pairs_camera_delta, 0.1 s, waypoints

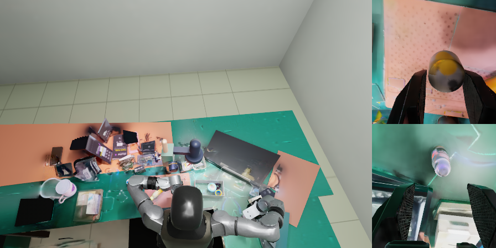R 339 463 1030, -20 60 77, -44 -76 48, 44. L -50 377 1079, 1 58 81, -97 20 -13, 29. Camera 1199, 2 -53 -85

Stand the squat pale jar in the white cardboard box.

R: position x=+0 y=-1 z=-1 rotation rx=+0.0 ry=-0.4 rz=-0.1 grip=-1 | L: position x=+79 y=-5 z=+2 rotation rx=-0.4 ry=+1.5 rz=+4.5 grip=-11
